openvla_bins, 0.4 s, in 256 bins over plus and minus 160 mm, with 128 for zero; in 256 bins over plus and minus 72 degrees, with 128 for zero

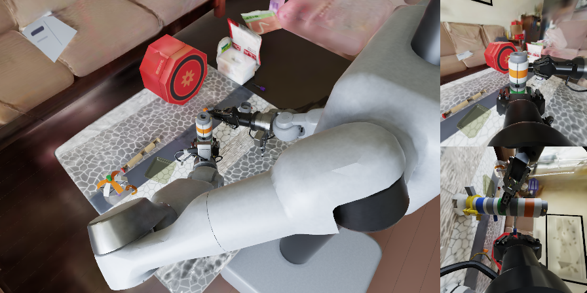R -40 -125 1074, -90 -21 38, -20 -58 -79, 12. L -55 -30 1048, -5 -45 89, 100 -4 3, 56. Camera 992, 0 -58 -82

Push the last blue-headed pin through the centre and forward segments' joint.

128 133 124 128 128 128 0 128 128 128 128 128 128 43
